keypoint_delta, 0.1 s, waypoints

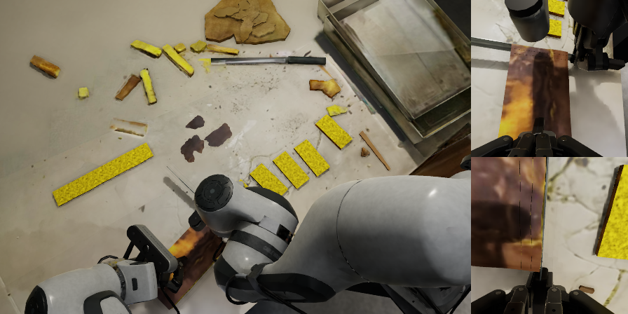R 29 909 63, 18 97 -17, 63 1 77, 17. L -127 862 19, 49 84 22, 71 -24 -66, 1. Camera 943, 0 95 31, 100 0 0

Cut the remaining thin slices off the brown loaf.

R503497501510501513488500486 L500501500496501501502499496
